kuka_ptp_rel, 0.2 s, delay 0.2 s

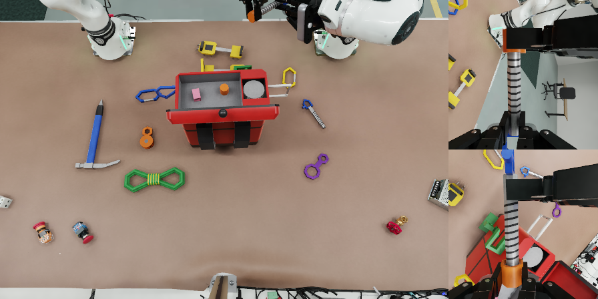R joints 32 12 49 -87 -32 106 -49, 260 96 466, 39 15 -91, 64 66 38, 27. L joints -40 -25 14 -138 -56 87 37, 201 176 450, -65 -66 -38, -37 -16 91, 16. Camera 863 31 1039, -33 -2 -94, -1 100 -2

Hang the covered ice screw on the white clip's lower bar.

R: PTP_REL {A1 0.94, A2 0.82, A3 -0.06, A4 0.77, A5 -0.78, A6 -0.52, A7 0.68}
R: GRIP(0.0)
L: PTP_REL {A1 -0.09, A2 0.00, A3 0.04, A4 0.10, A5 0.01, A6 -0.35, A7 0.09}
L: GRIP(0.4)
